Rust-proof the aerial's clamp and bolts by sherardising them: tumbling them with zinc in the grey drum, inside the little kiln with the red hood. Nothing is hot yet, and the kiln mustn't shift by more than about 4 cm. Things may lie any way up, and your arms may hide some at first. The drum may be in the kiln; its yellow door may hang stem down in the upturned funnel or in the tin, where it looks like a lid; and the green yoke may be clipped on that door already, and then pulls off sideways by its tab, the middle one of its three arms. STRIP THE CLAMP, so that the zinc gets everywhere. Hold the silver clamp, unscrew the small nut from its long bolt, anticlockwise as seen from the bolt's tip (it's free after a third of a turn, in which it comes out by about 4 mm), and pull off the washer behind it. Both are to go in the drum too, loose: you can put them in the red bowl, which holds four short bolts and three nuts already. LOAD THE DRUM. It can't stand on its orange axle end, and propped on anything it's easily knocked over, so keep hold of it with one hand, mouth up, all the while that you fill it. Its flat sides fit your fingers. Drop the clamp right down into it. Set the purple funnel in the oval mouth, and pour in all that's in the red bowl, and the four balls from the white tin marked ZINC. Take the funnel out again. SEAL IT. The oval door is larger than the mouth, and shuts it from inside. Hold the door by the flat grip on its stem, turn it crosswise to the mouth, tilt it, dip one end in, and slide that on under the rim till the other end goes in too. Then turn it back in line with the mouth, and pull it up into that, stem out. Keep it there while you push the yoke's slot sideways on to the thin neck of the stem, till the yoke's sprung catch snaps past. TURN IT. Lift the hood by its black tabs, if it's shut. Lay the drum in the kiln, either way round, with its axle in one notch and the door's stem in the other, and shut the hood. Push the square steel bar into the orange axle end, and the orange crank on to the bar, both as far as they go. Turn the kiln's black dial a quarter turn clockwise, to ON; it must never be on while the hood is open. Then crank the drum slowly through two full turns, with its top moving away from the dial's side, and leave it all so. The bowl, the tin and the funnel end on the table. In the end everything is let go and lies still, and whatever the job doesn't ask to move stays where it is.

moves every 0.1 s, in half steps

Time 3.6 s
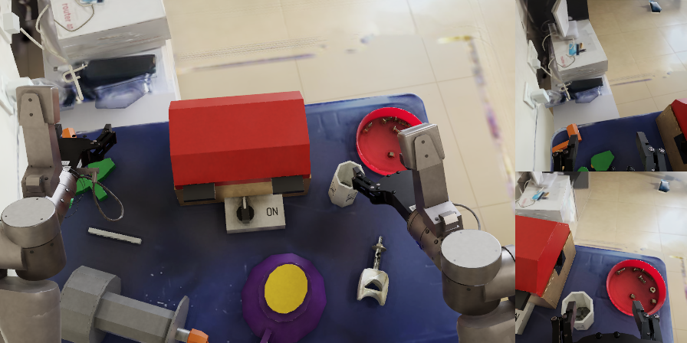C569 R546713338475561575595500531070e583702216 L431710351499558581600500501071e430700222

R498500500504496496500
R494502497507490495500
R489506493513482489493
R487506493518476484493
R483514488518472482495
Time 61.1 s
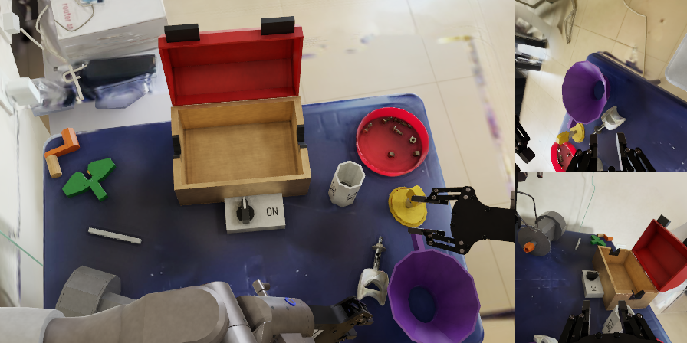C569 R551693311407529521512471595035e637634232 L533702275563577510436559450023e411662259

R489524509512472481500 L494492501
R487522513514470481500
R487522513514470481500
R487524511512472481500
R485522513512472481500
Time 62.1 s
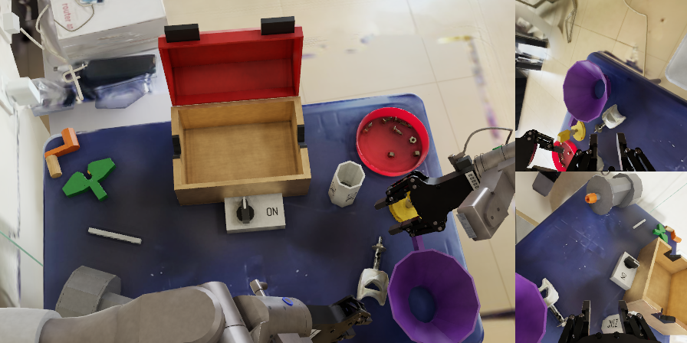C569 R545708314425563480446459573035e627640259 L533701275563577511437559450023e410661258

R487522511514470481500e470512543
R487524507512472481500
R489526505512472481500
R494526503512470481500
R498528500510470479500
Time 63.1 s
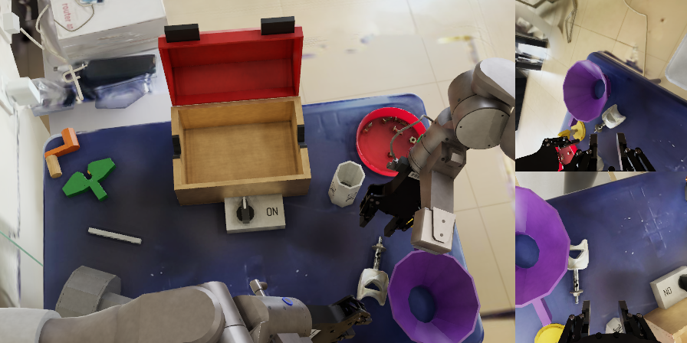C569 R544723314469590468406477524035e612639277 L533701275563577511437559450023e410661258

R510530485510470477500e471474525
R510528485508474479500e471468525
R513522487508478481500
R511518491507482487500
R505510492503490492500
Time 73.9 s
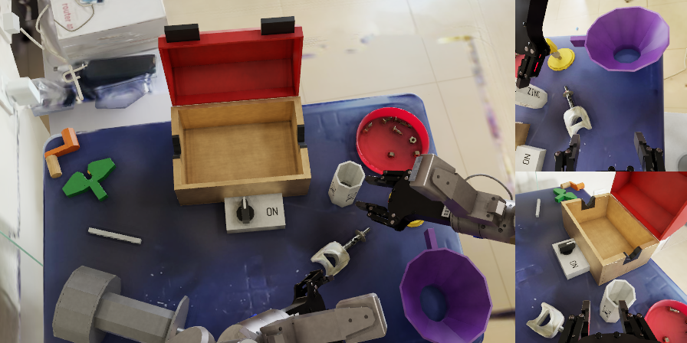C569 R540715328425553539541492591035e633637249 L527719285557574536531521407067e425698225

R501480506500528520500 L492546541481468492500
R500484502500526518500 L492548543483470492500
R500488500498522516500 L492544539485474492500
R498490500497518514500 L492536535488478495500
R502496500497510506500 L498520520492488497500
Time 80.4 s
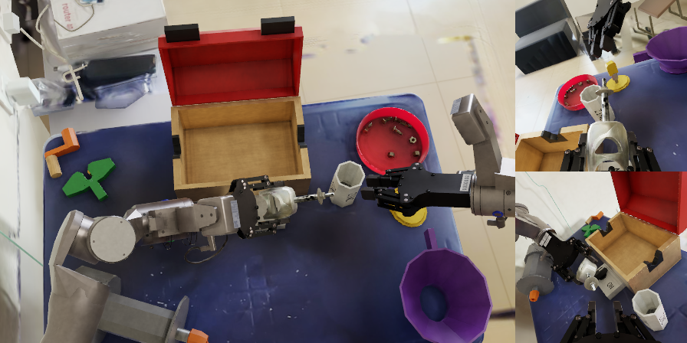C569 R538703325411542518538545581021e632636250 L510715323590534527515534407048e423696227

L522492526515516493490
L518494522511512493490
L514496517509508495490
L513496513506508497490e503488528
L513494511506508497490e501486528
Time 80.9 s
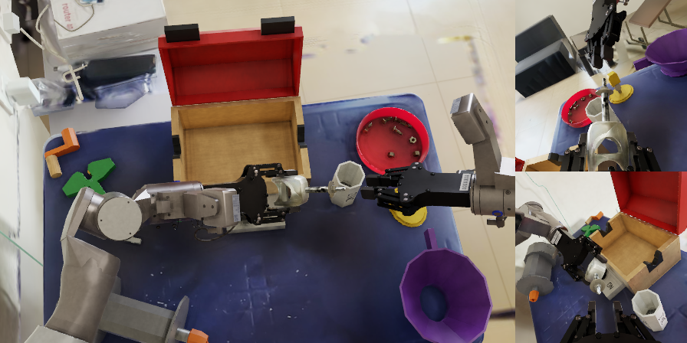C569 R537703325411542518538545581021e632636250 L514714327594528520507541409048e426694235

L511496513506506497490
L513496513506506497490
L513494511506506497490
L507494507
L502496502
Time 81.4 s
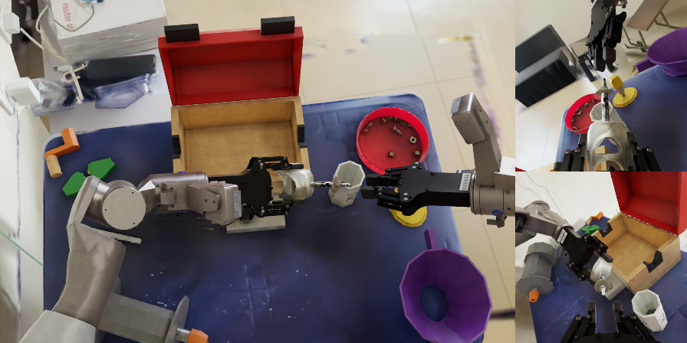C569 R537703325411542518538545581021e632636251 L515714329595525518505545411048e428693240

hold
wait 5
R490502501498500498500
R481504504496500496500
R474506503
R472508503500498498500
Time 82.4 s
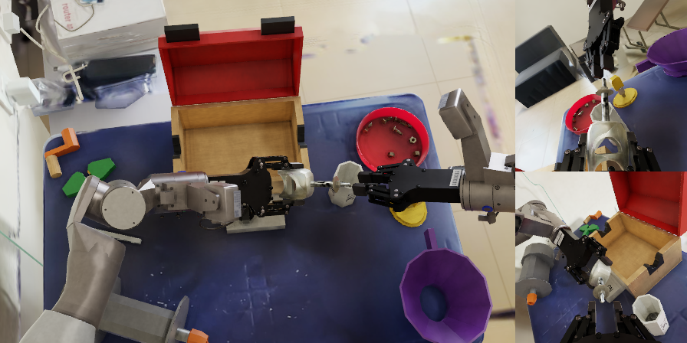C569 R534703326412544518539545580021e631637253 L515714329595525518505545411048e428693240

R474510501
R480510500
R486510501
R488510501
R488510501
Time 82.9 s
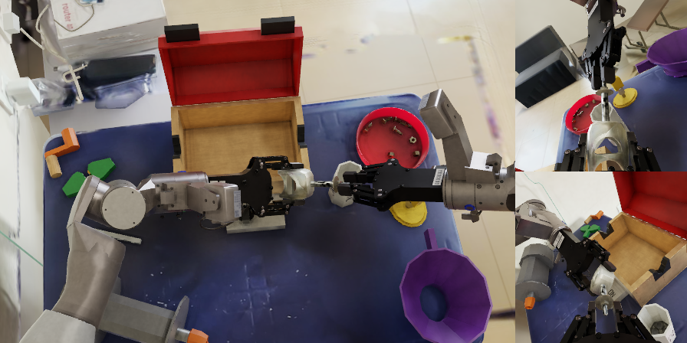C569 R529705327412544517538545581021e629637257 L515714329595525518505545411048e428693240

R488510501
R490508501
R494506499498498498479
R498504498498500498479
R500502498500500500490
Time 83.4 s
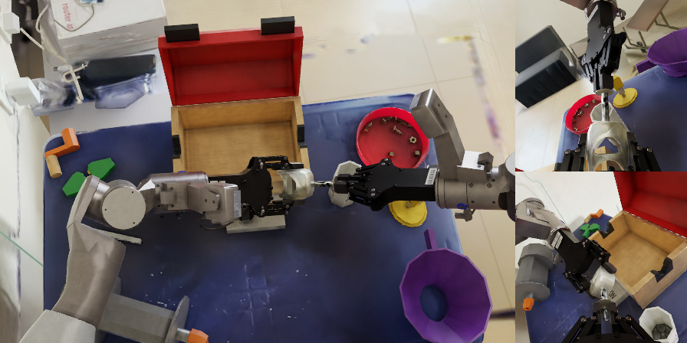C569 R527706327412545517538545581010e628637258 L515714329595525518505545411048e428693240

R500502498500500500491
R500502498500500500491
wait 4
R500502498506496499491
R500502498512494497491
R502500500520490496491
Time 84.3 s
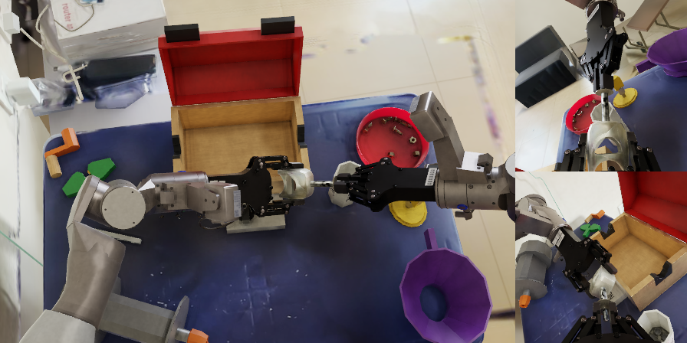C569 R527706327412545517536538585010e628638258 L515714329595525518505545411048e428693240

R502500498529486495491
R502502498531484493491
R502502500533484493491
R502502500533484493491
R502502500531484493491
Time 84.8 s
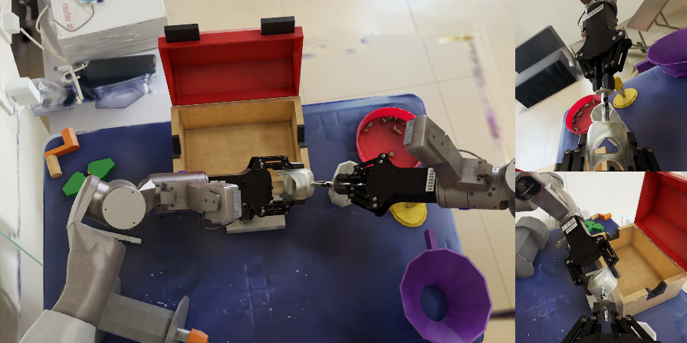C569 R527706327412544517523508597010e628638258 L516714329595525517505545411048e428693240

R502502500531484493491
R502502502533484493491
R502502502533484493491
R502502500533484493491
R502500502533484493491e502510496
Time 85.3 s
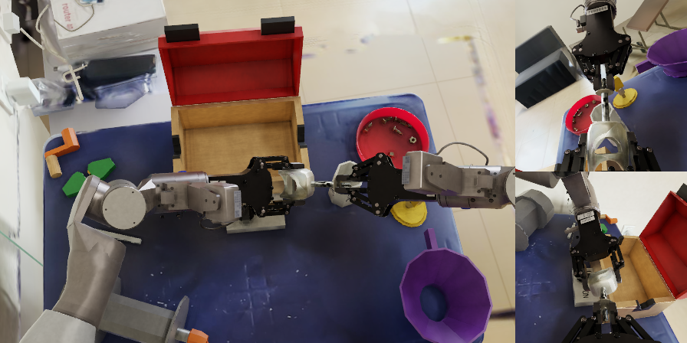C569 R527706327412545517507476597010e628638258 L516714329595525517505545411048e428693240

R502500502533484493491e502510496
R502500502533486495491
R502500502531486495491
R504500502531484493491
R504500502533484493491
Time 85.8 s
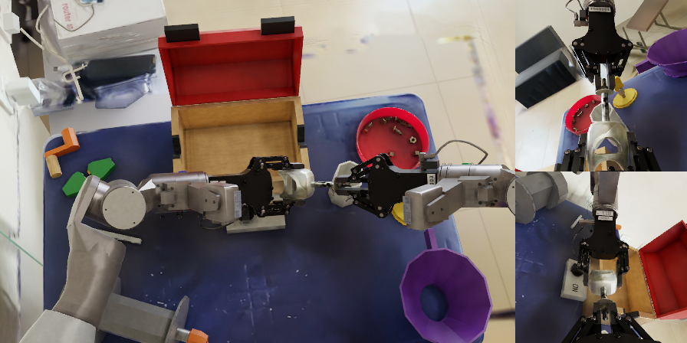C569 R528706326412544517490448585010e628639258 L516714329595525517505545411048e428693240

R502500502533484493491
R502500504533484495491
R500500504533484495491
R502500504533486493491
R502500504533486493491
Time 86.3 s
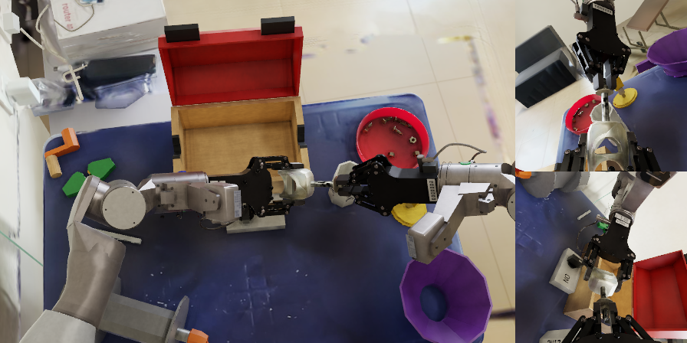C569 R528706326412544517474425562010e628639258 L515714329595525518505545411048e428693240

R502498502533486495491
R502498502533484495491
R502498504533484493491
R502500504533486493491
R500498504533484495491e503512494
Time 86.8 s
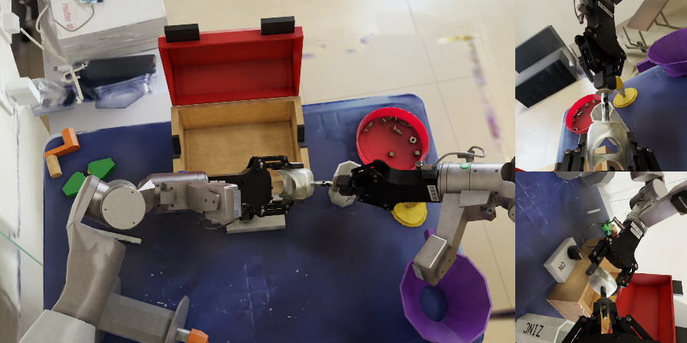C569 R528706326412544517462413531010e628640258 L515714329595525518505545411048e428693240

R502498504533484495491e501514494
R502498504533486495491
R502498502533486495491
R502498502535486495491
R502498504535486493491
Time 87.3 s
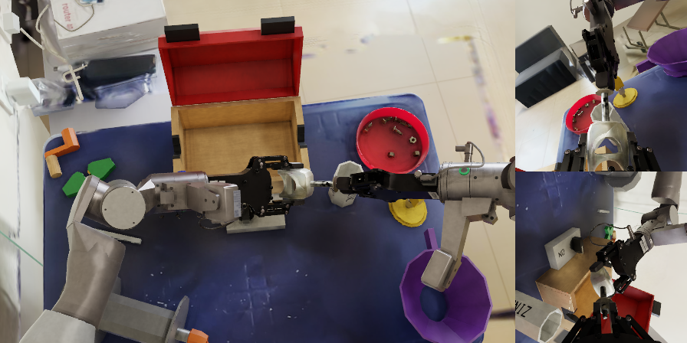C569 R528706326412544517455411496010e628642257 L515714329595525518505545411048e428693240

R502498504533484493491
R508494503529486495491
R514490501524490496491
R518488502512496499491
R516488502
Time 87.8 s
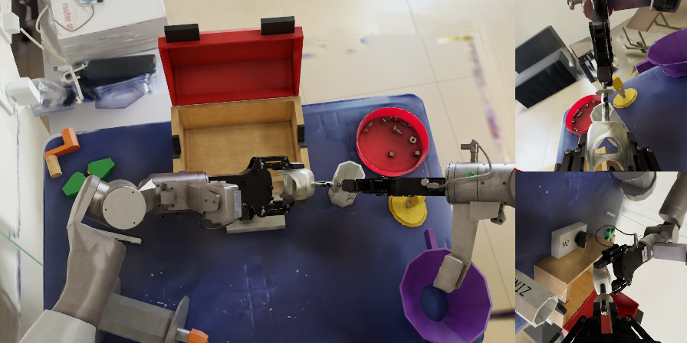C569 R530705325412543517454415475010e629641255 L516714329595525517505545411048e428693240

R516490502
R516490502
R514490501
R512490499
R508494501
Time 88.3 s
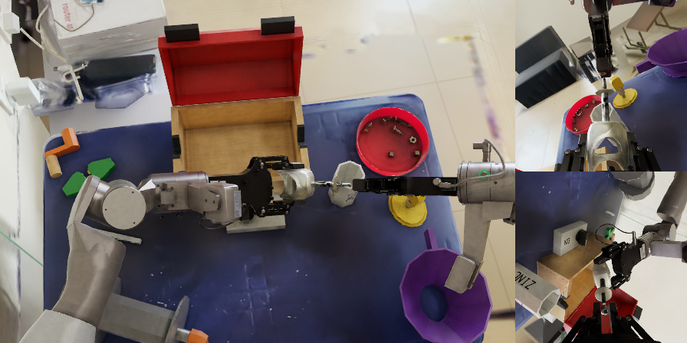C569 R534703325412543517454415475010e630640253 L516714329595525517505545411048e428693240

R504496502
R502496502
R502496502
hold
hold
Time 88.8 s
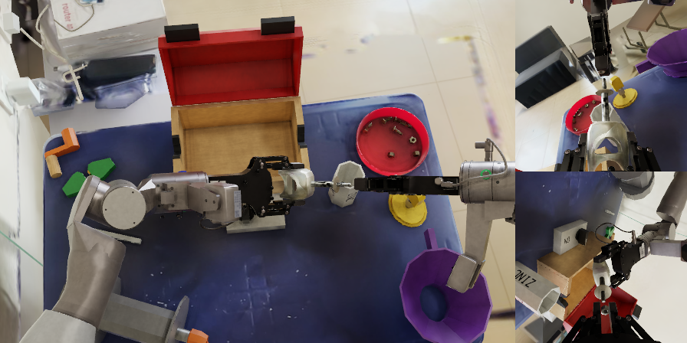C569 R534703325412543517454415475010e630640253 L516714329595525517505545411048e428693240

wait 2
R512500503500500498491
R523498506501502494491
R529518529497506486491
R528538547496508478491
R518536546498506480491
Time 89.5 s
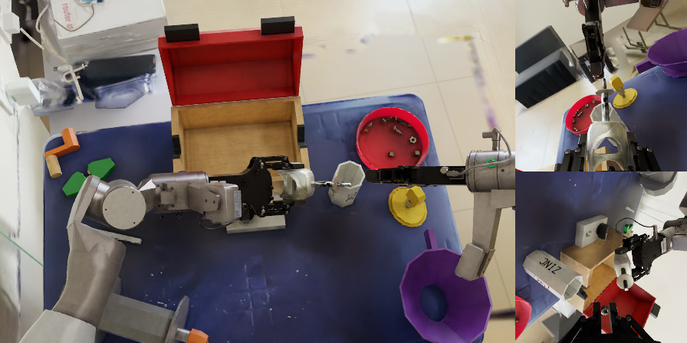C569 R540707331418554520443421478010e629640255 L516714329595525517505545411048e428693240

R516534544496506480491
R519542550494508475491
R516538546496508478491
R518540544496506478491
R521546548496506476491
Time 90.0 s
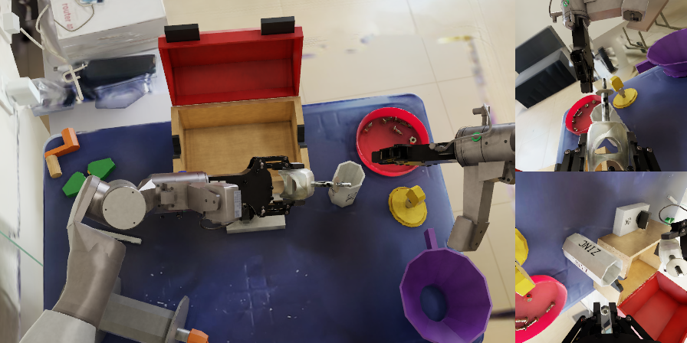C569 R546718343433571522426434485010e624641264 L516714329595525517505545411048e428693240

R518540546496508480491
R516540542494508479491
R522546546494508475491
R516540544496506478491
R516540542496506478491
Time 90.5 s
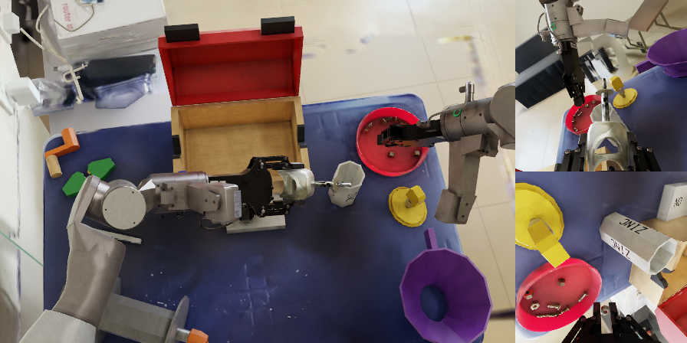C569 R551728355450584524413450493010e616642273 L516714329595525517505545411048e428693240

R516540540496506480491
R513536535496504481491e461516530
R512528525497504486491
R503526514499502494491
R501528506
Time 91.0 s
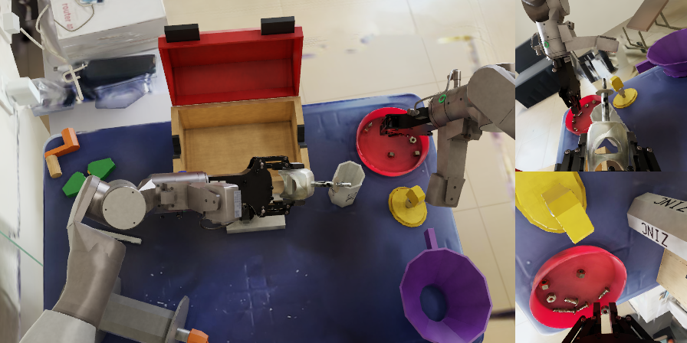C569 R554735362461589523408461497010e608645279 L516714329595525517505545411048e428693240

R502526502498502498491
R502524500
R502520502
R502520502498500496491
R502520500
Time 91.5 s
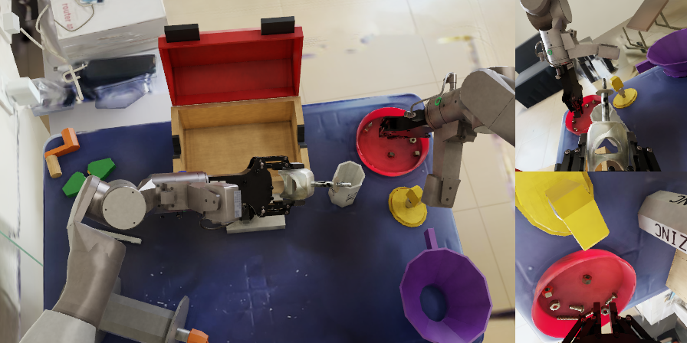C569 R554740363463590523407462498010e606647281 L516714329595525517505545411048e428693240

R500520500
R502514500
R500508498500500498515
R498504498500500500515
R498504496500500500511
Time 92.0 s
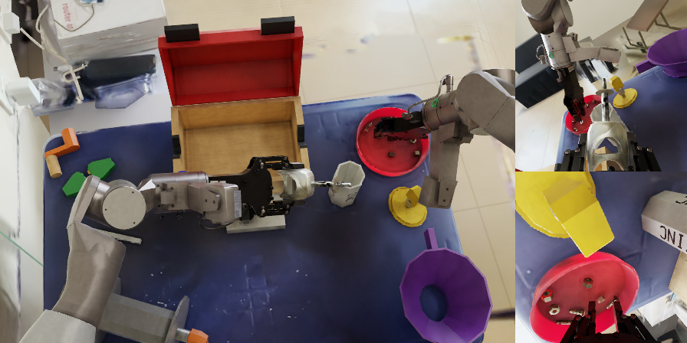C569 R554741363463590523407463498022e605647281 L516714329595525517505545411048e428693240

R502504498
R502504498
R502504498
R502504498
R502504498
R502504498
hold
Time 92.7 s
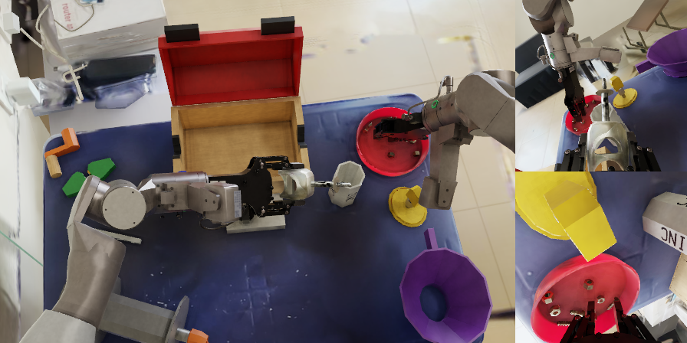C569 R554742362463590523407463498023e605647281 L516714329595525517505545411048e428693240

hold
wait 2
R500486500
R500472500
R489446489499498508500
R478428476500496518500
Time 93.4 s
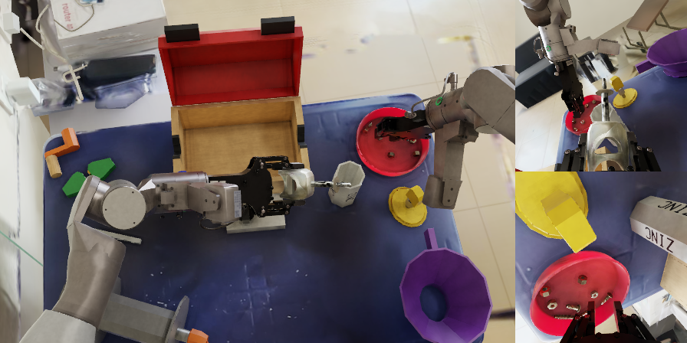C569 R553735360460589522409460498023e608645279 L516714329595525517505545411048e428693240

R473428463503496526507
R469436453503494530507
R472450453501494526511
R478458462502496522508
R474454453501496526505
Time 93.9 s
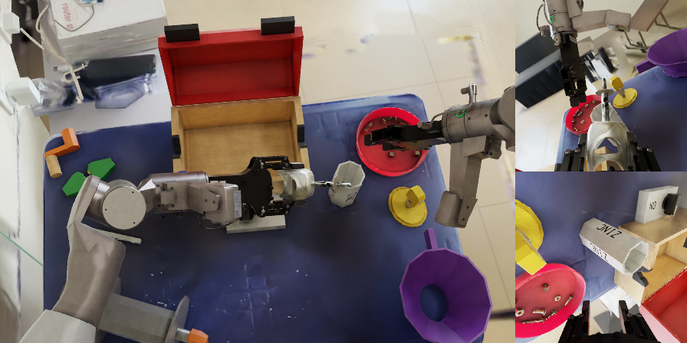C569 R546721349439577521421439493036e619642269 L516714329595525517505545411048e428693240

R471448445503494530500
R477454449503494526508
R482464456502496520507
R477456447504494524500
R474448435505492531500
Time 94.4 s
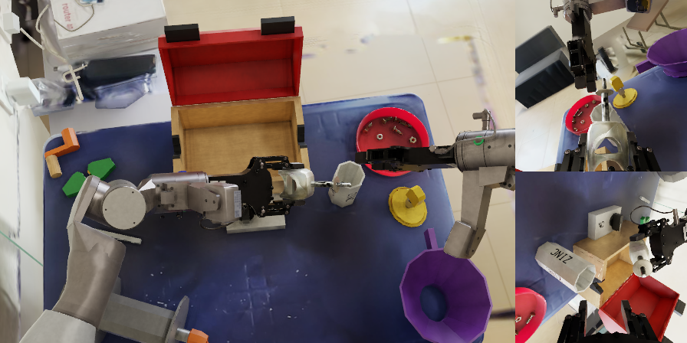C569 R539709336421558520439422487043e627641259 L516714329595525517505545411048e428693240

R477450429505492533500
R477454427505492533500
R488474457502496518500
R500496484
hold
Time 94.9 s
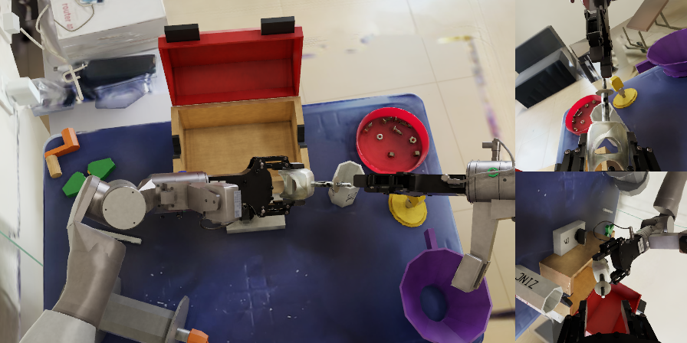C569 R536702325412543518454413483043e631640252 L516714329595525517505545411048e428693240

hold
hold
R490502499
R484506500
R474512499
R470514499
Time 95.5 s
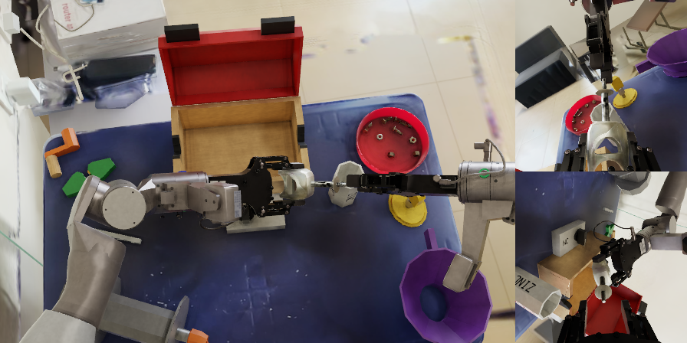C569 R533703326412543518454413483043e630641253 L516714329595525517505545411048e428693240

R472514499
R480508498
R484506500
R486506503
R484508502
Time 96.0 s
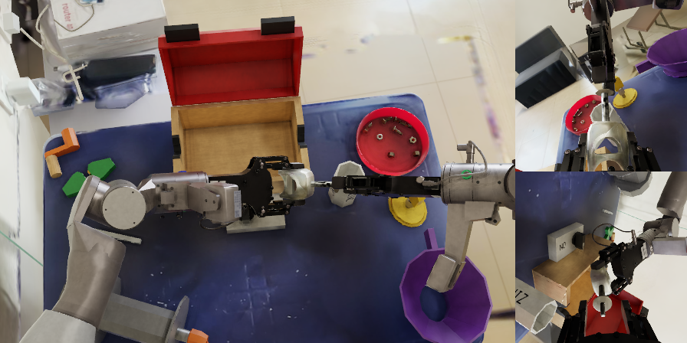C569 R528705326411543518454413482043e629643256 L516714329595525517505545411048e428693240

R486508503
R486508501
R488506501
R494504501500500500469
R498502502500500500469
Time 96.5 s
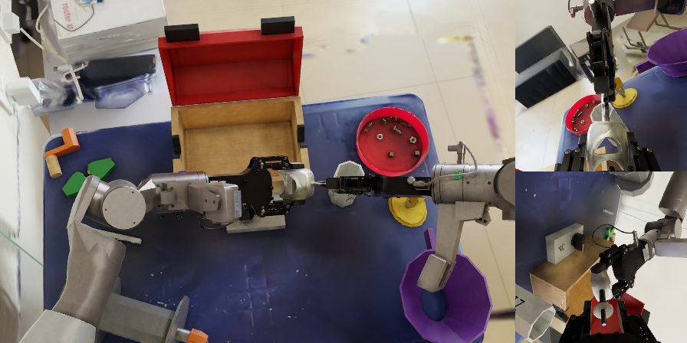C569 R526706326412543518454413482028e628643257 L516714329595525517505545411048e428693240

R498502502500500500480
R498500500500500500489
R498500500500500500489
R498500500500500500489
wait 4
R504496498
R508494499
R518490498
R522488496
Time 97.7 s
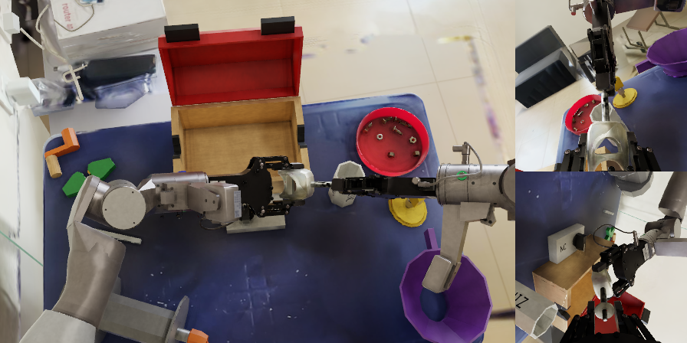C569 R528706326412543518454413483023e628643256 L516714329595525517505545411048e428693240

R522488498
R512492499
R510492499
R512490499
R514490499
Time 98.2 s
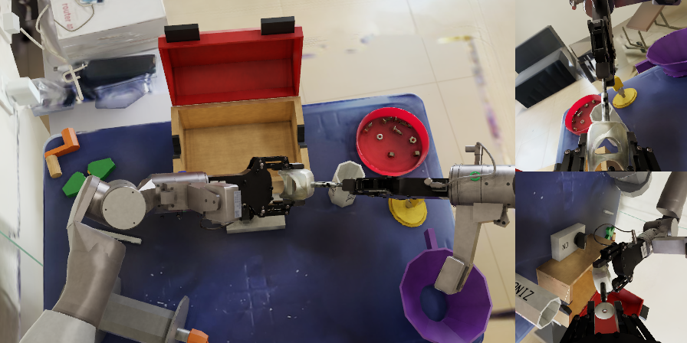C569 R531704325412543518454413483023e630642254 L516714329595525517505545411048e428693240

R514490499
R514490499
R508492501
R504494500
R502496500
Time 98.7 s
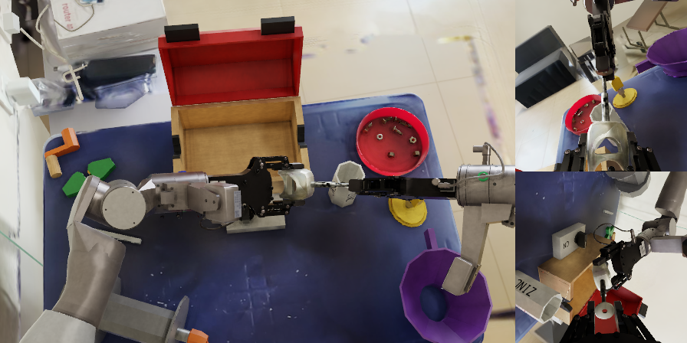C569 R533703324412543518454413483023e630641253 L516714329595525517505545411048e428693240

R502496502
R502496502
R502496502
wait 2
R514496503500500498490
R527496507499500494490
R531516529500504484490
R527536549500506476490
R516534546498504480490
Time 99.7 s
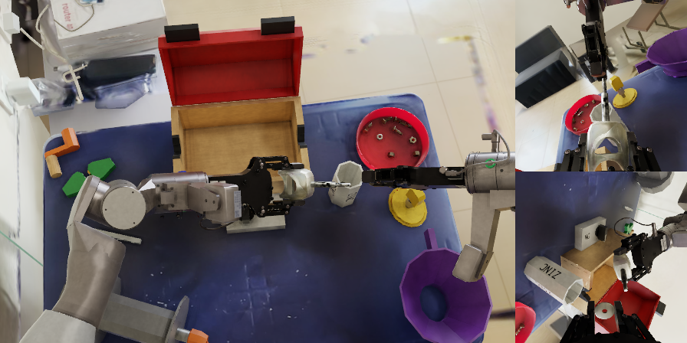C569 R540708330418554519443419485023e629641255 L516714329595525517505545411048e428693240

R516534546498504480490
R519540550498506476490
R516536546498506478490
R516538544498504478490
R519544548496504476490
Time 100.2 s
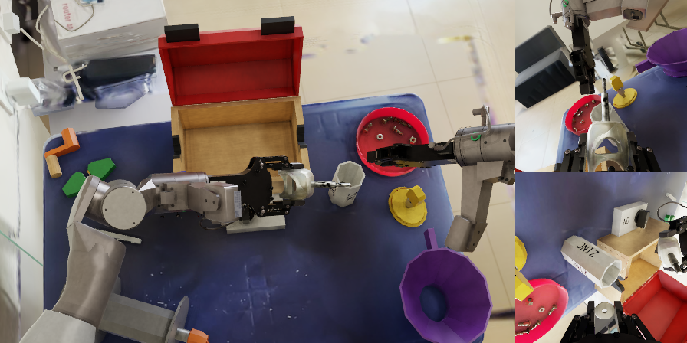C569 R545718342433571522426433490023e624642263 L516714329595525517505545411048e428693240

R518538544496504478490
R516538546498504478490
R519544550498506476490
R516540544496504478490
R516538540496504478490
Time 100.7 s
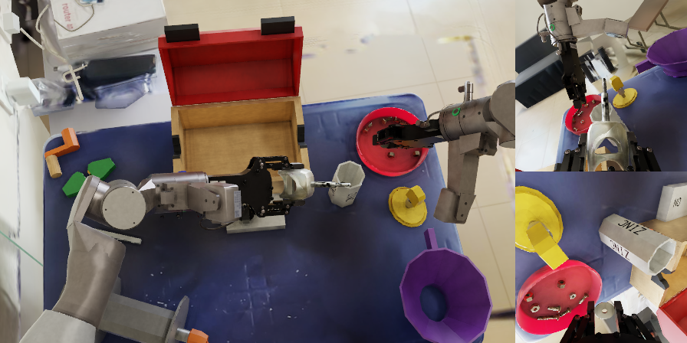C569 R551728354451584522413450495023e615644273 L516714329595525517505545411048e428693240

R516536542498504478490
R513534535498504482490
R509526527499502486490
R505526515499502492490
R504528504
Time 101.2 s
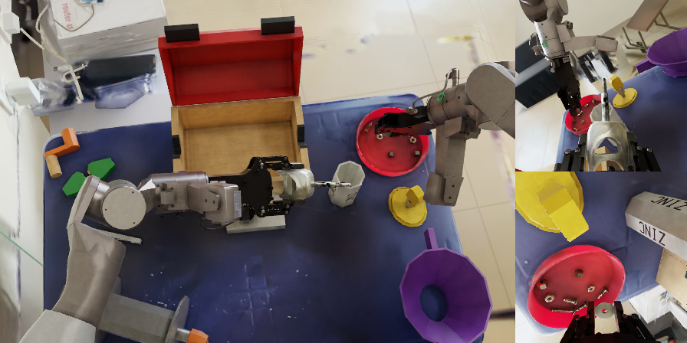C569 R554735362462589523408461498023e608645280 L516714329595525517505545411048e428693240

R504528500
R502522500498500498490
R500518500
R500518500500500496490
R502520500
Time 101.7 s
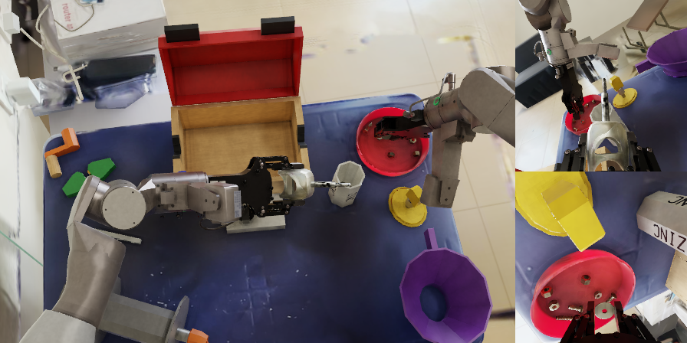C569 R554739362463590523407463498023e606647281 L516714329595525517505545411048e428693240

R500520500
R500514500498500500517
R500508498498500500517
R500504498500500498512
R498504498
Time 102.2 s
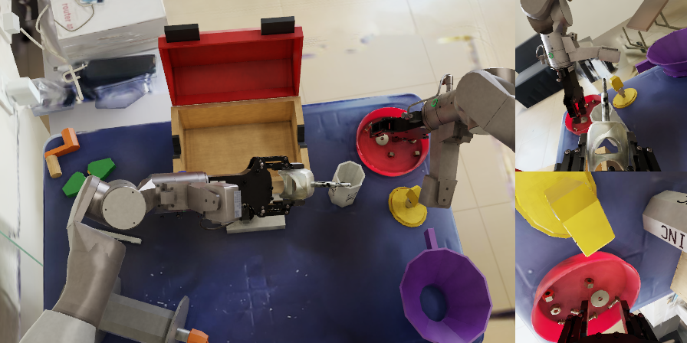C569 R554741363464590523407463498039e604648281 L516714329595525517505545411048e428693240

R498502496
hold
hold
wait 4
R500494500 L504506496498498504490
R500484500 L507510493493496507490
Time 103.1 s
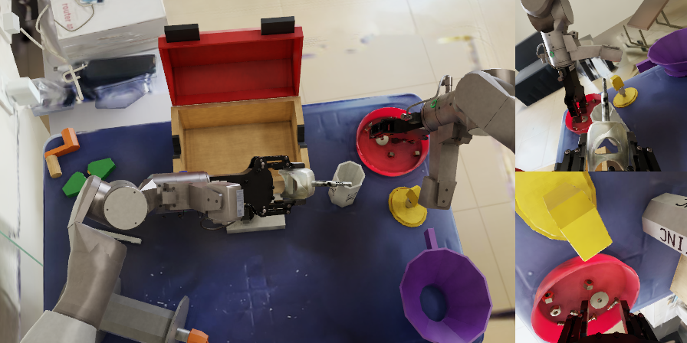C569 R554741362465591523407464498039e605647281 L516714329595526518505544410048e428693239

R500464502 L514524481486492515490
R500450502 L519534474480486520490
R497464506 L526536464478484520490
R498484504 L526536464478484520490
L526536464478486520490
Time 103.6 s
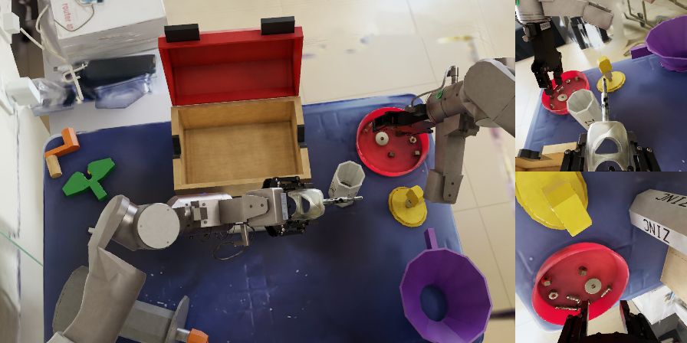C569 R554734362465591523407464498039e607645280 L521723323585547524512527405048e428696234

L526534464478486520490
L528534465476486520490
L528534465476486518490
L527532467478484520490
L527534467478484520490
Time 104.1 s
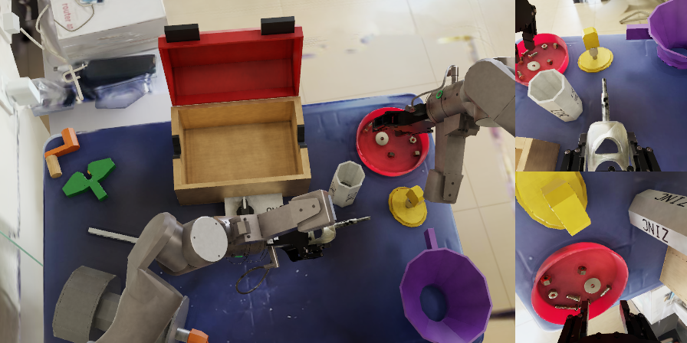C569 R554734362464591523407464498039e607644280 L526733315570567524524509403047e432698233

Re495490506 L527530471480488516490
Re495488506 L520528476485490513490
L516524483489492511490
R496502500 L511516489493496507490e507496511
R494502499 L507516495e499496508
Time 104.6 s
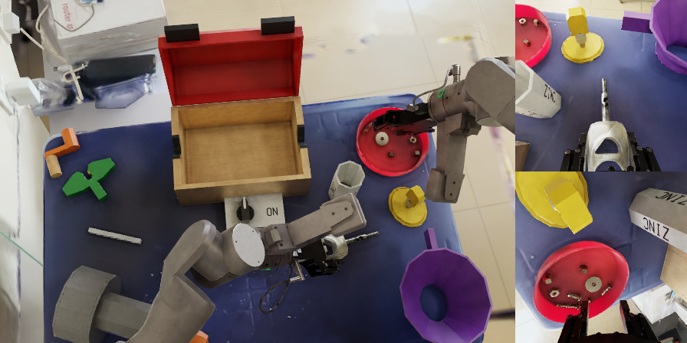C569 R555734362465591523407464499039e607643280 L530738310562576521531501405047e438698234

R496502500 L500518500
L496522498
L498518496
L498518496498500502490
L498518498
